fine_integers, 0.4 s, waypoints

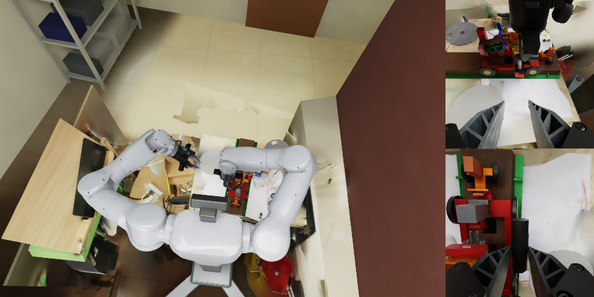R 336 -46 115, 1 1 -100, 9 100 1, 18. L 369 109 191, -6 -71 -71, -100 9 0, 28. Camera -155 -47 1355, 48 3 -88, 10 -99 2
33556,-4597,11546,1341,31246,89,1789,36887,10881,19072,16717,-18221,6974,2772

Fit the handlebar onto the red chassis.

33562,-4592,10897,1320,31262,48,0,36880,10876,19067,16712,-18237,6984,2835
